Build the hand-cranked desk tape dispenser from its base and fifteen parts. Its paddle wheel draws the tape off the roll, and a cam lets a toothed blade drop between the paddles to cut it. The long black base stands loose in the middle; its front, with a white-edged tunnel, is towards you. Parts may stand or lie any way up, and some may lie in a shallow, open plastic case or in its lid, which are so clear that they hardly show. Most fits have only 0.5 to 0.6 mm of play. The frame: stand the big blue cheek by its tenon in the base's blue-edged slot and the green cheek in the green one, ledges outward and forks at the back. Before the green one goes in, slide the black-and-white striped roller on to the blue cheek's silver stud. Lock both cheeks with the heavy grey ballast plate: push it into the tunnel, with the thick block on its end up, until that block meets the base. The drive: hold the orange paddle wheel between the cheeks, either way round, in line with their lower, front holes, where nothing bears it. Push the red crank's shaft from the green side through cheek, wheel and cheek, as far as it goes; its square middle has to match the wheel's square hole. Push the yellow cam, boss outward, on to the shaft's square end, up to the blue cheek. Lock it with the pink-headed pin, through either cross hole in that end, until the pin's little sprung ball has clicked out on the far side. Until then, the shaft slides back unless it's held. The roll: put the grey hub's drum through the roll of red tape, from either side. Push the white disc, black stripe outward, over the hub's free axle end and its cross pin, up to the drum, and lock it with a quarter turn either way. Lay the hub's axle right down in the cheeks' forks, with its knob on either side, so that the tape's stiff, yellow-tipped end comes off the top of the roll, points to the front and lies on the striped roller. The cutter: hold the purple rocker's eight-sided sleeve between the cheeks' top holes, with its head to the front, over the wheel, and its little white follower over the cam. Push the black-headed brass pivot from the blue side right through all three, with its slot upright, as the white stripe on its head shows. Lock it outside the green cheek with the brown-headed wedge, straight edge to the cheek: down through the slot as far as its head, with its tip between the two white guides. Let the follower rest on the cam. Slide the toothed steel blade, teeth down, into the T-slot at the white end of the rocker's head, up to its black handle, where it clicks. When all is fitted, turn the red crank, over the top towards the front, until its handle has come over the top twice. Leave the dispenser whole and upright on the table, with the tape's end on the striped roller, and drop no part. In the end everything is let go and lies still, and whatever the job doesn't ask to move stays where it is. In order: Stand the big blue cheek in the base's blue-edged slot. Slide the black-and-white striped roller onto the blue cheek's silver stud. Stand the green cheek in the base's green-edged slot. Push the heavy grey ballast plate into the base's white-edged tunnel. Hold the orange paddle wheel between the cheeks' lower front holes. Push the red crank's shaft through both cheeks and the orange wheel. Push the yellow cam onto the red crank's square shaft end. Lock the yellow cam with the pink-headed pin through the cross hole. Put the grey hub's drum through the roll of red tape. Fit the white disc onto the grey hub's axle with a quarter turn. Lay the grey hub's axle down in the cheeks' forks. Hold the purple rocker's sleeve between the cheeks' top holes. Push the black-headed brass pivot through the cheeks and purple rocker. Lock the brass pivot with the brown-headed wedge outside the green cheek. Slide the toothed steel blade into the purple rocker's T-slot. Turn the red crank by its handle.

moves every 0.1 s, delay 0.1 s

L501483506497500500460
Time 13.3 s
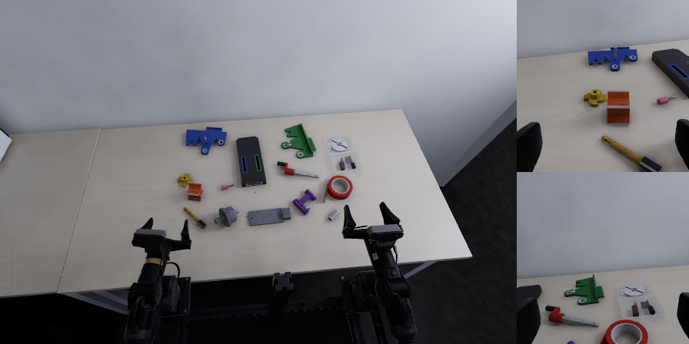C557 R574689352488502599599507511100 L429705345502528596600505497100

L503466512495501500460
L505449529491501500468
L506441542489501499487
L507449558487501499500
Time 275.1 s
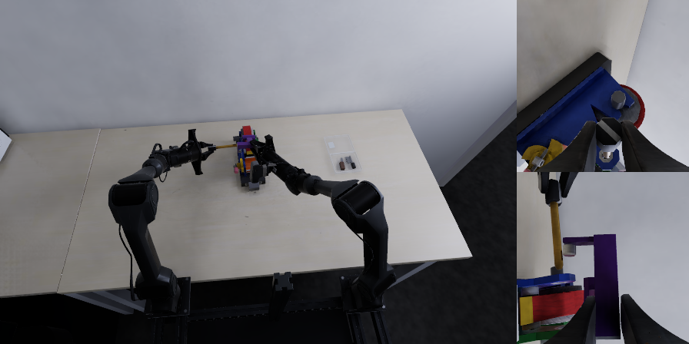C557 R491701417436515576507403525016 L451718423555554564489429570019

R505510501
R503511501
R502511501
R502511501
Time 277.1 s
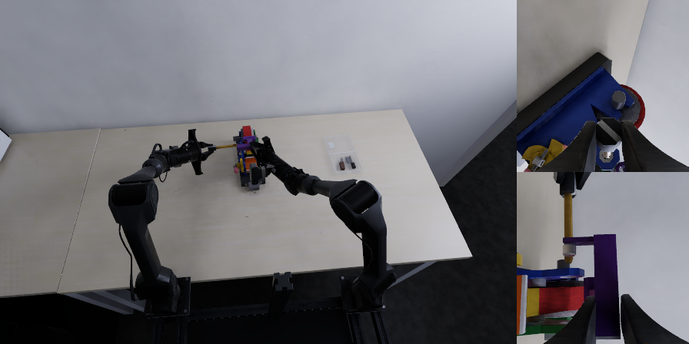C557 R490704417437518576498403522016 L451718423555554564489429570019

R500509499
R501502500
R501494500
R501493500
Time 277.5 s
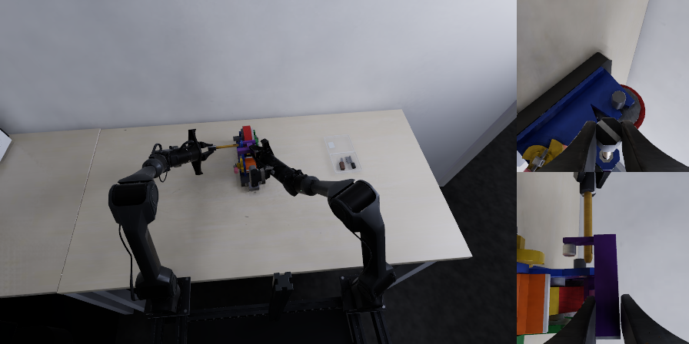C557 R490708417438523575495404526016 L451718423555554564489429570019

R501493500
R500494500
R500494500
R500494500
R500495500
R500496500
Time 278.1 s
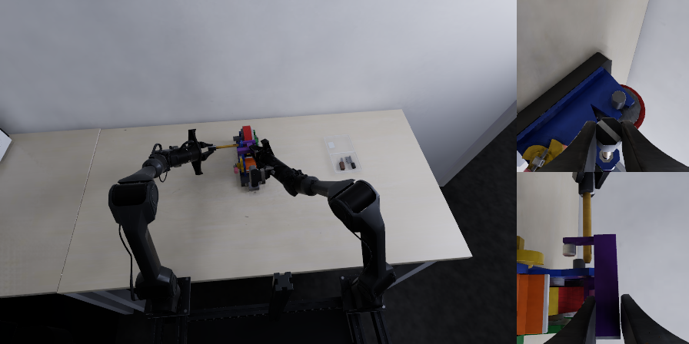C557 R490708416438523575496403526016 L451718423555554564489429570019

R500498500
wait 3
R500503500
R500506500
R500508500500499500490
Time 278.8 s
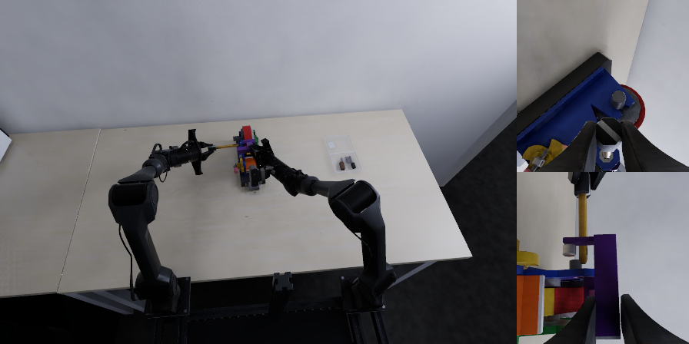C557 R490707416438522575497403525016 L451718423555554564489429570019

R500510500
R500512501
R501513501
R501512501
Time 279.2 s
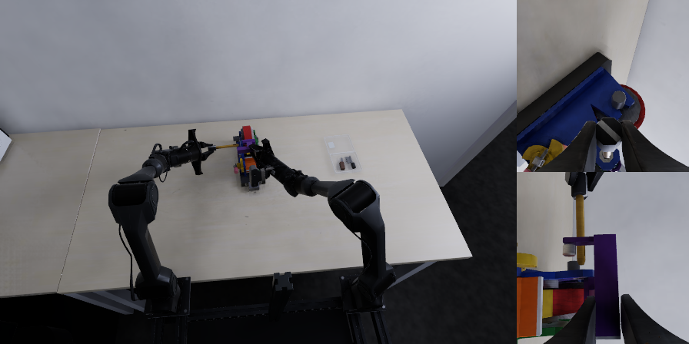C557 R490707416437520575498403524016 L451718423555554564489429570019

R501510501
R501509501
R501509501
R500507501
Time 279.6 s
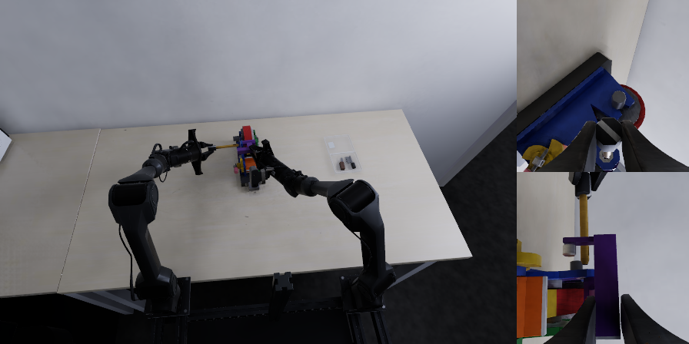C557 R490708416437521575498403525016 L451718423555554564489429570019

R500504501
R501502501
hold
hold
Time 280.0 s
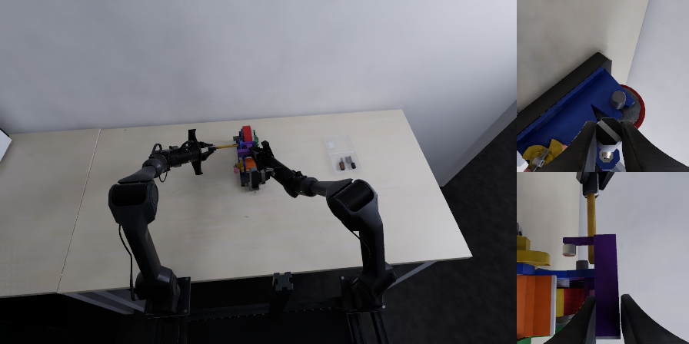C557 R490710416437522575497403525016 L451718423555554564489429570019

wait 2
L501500500500500501490
L501499499501500502490
L502499499
L502499499
L503500500
L503500500
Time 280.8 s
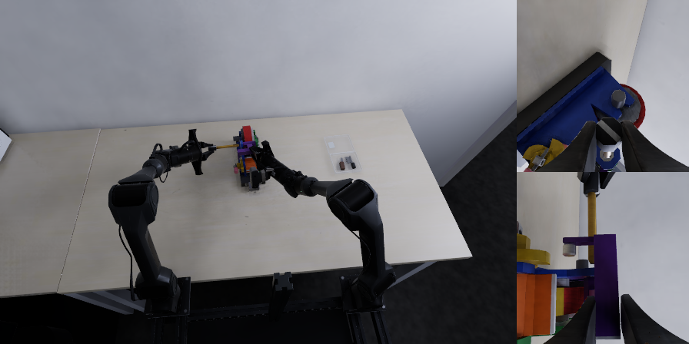C557 R490710416437522575497403525016 L452718423554554564490429569019

L504500501
L504500501
L503500501
hold
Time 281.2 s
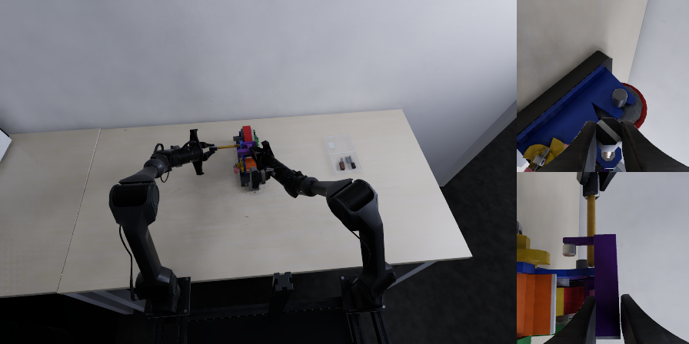C557 R490710416437522575497403525016 L453718423554555564490429569019

hold
hold
hold
hold
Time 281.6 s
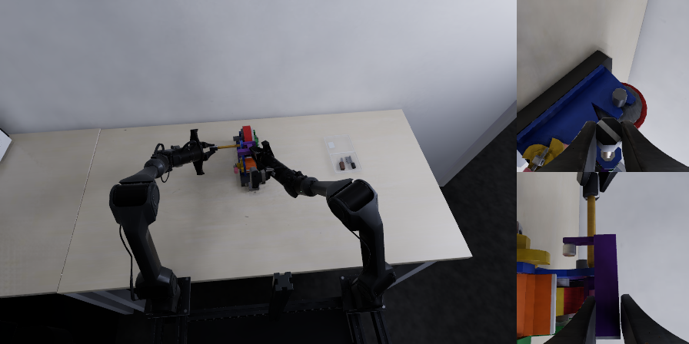C557 R490710416437522575497403525016 L453718423554555564490429569019

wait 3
R500501500 L501502501499500500490
L502501501
L503501501
L503501501
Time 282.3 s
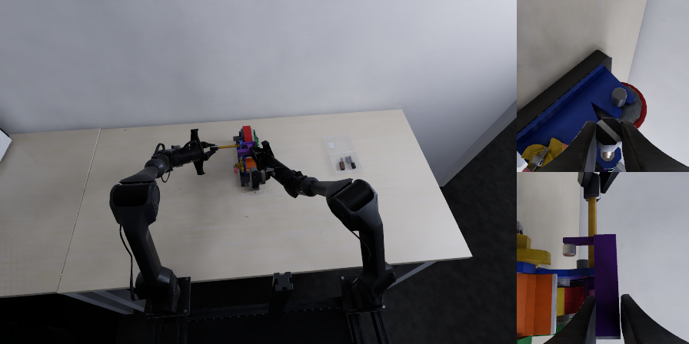C557 R490710416437522575497403525016 L454718423554555564490429569019

L503501501
L503501501
L503501501
L504501502
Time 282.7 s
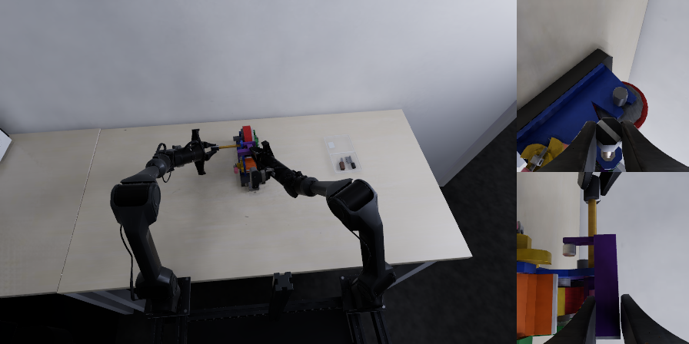C557 R490710416437522575497403525016 L454718423554555564490429569019

L505501502
L504501501
L503501501
L502501500
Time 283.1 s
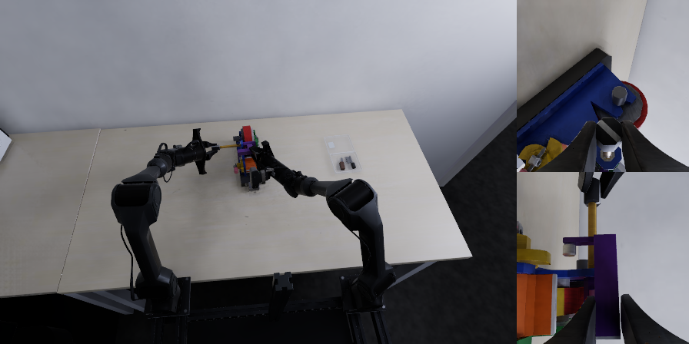C557 R490710416437522575497403525016 L455718424553555564491428569019

L502501500
L502501500
L502501500
hold
hold
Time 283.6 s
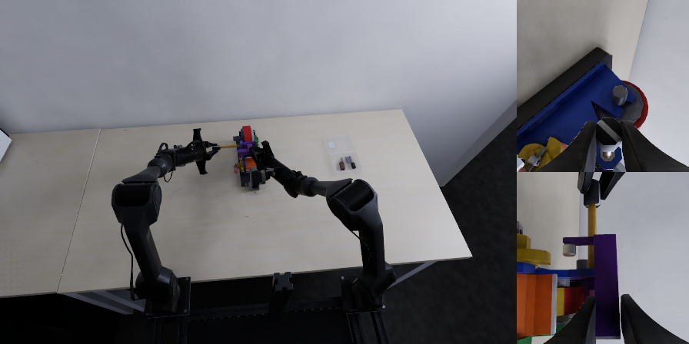C557 R490710416437522575497403525016 L455718424554555564490429570019

hold
hold
L505500501
R501501501 L511500502
R501501500 L516500502500501499490
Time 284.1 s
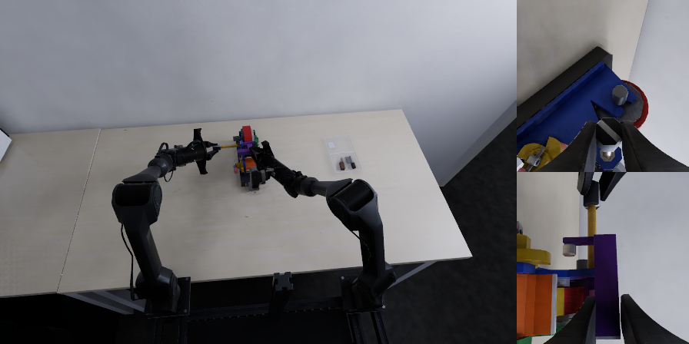C557 R490710416437522575497403525016 L457718424554555564490429570019

R500500500 L517500502
L518500502
L518500502
L517500502500501499490
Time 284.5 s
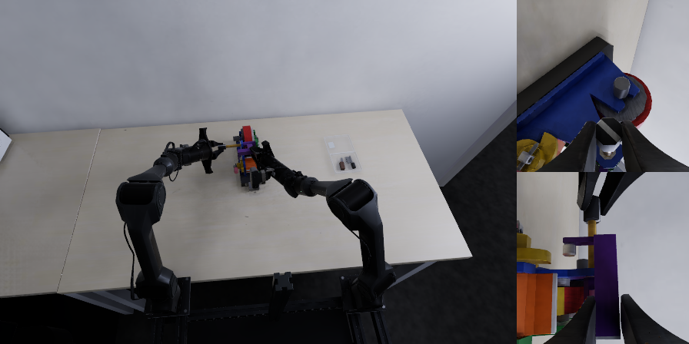C557 R490710416437522575497403525016 L462718425555555563490429570019

L515500502
L512499502
L509499501
L507499501
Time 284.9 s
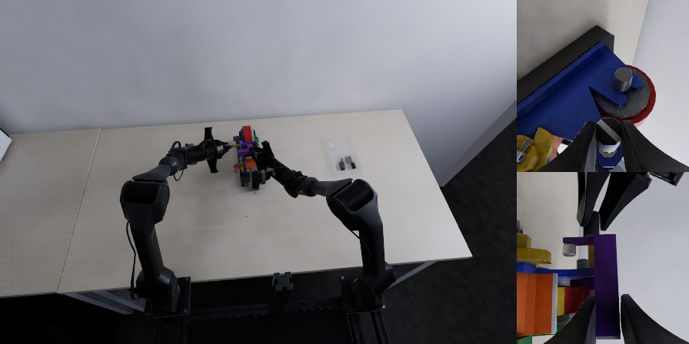C557 R490710416437522575497403525016 L466719426556554563490429570019

L506499500
L506499500
L506499500
L507499501
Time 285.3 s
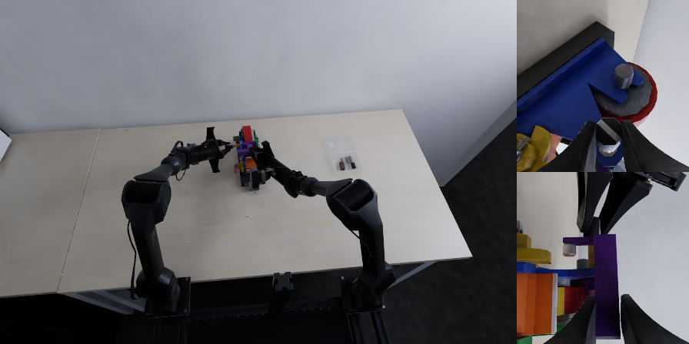C557 R490710416437522575497403525016 L468719426556554563490429570019

L508499501
L508499501
L505499500
L503499500
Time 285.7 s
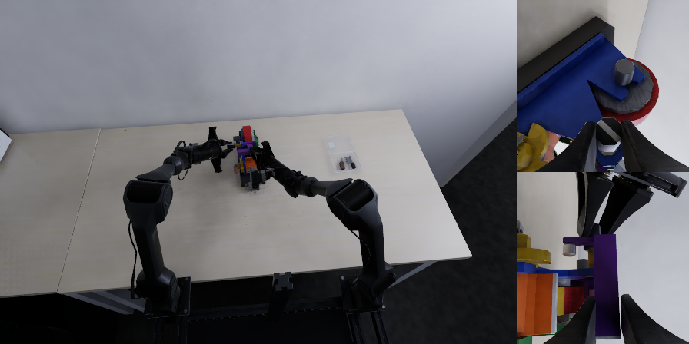C557 R490710416437522575497403525016 L469719426556554563490429570019

L502500500
hold
hold
hold
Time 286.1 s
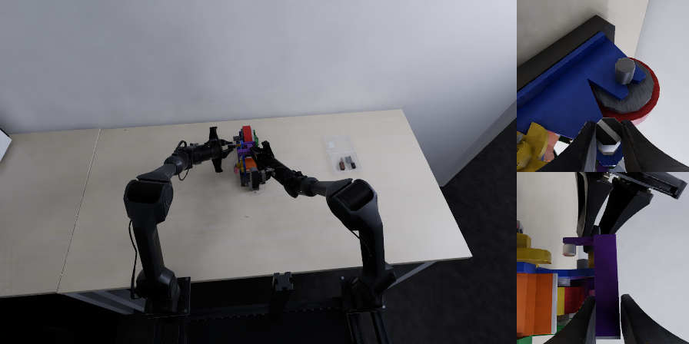C557 R490710416437522575497403525016 L470719426556554563490430570019

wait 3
L504499500
L507499501
L507499501
L508499501
L508500501
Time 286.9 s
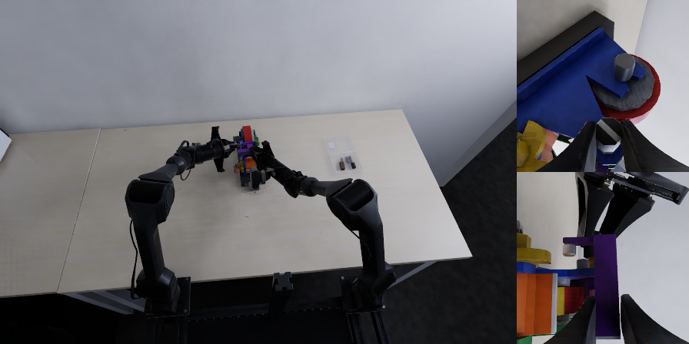C557 R490710416437522575497403525016 L472718426555554563490429570019

L508500501
L507500500
L506500500
L506500500
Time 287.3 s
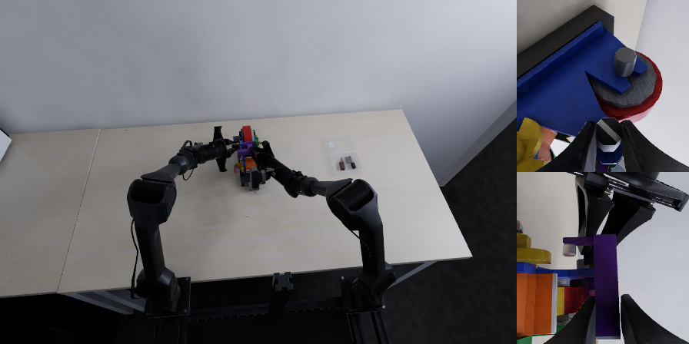C557 R490710416437521575497403525016 L474718427555554563491429570019

L506500500
L505500500
L503500500
L502500500
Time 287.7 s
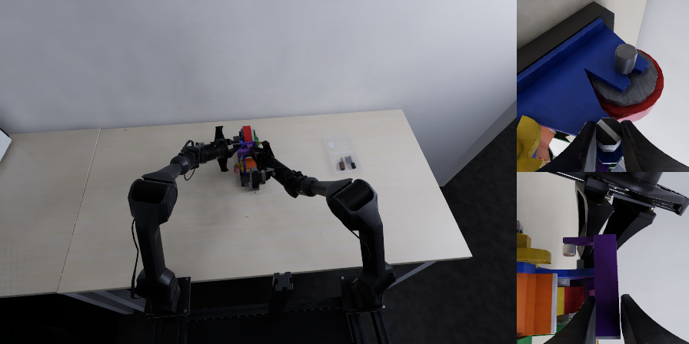C557 R490710416437521575497403525016 L475718427555554563490429570019

hold
hold
hold
hold
R500502498504500501490 L500499500
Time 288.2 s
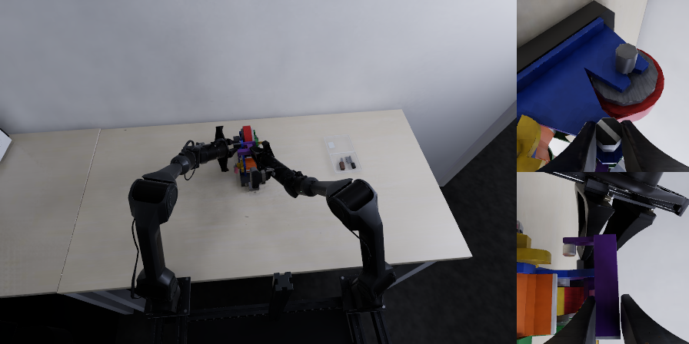C557 R490710416437521575497403525016 L475718427555554563490429570019

R500504498508500501490 L499500500
R500506497513500501490 L498500500
R499507496516500502490 L498499500
R500505496513501502490 L498499500
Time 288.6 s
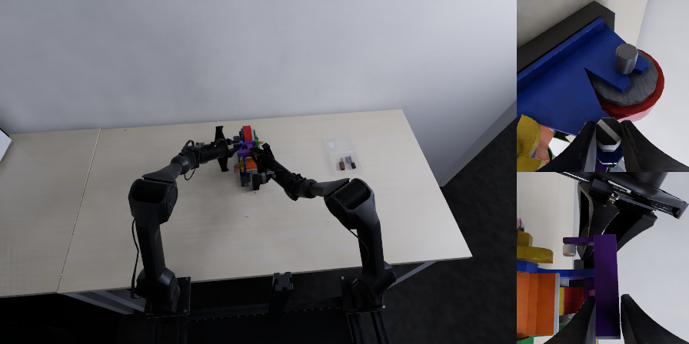C557 R490712416436513576498401515016 L475718427555554563490429570019

R500505496514501502490 L498499500
R500506497514501502490 L498499500
R500505497513501501490 L498499500
R500503498508501501490 L498499500
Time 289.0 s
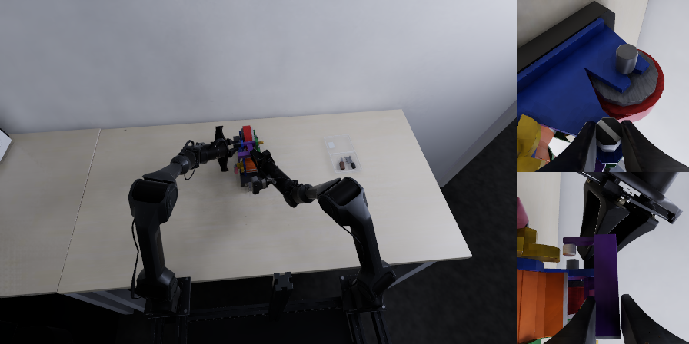C557 R490714415436501577500400501016 L475718427555555563490429570019

R499501498504500500490
hold
hold
R500500499501500500514
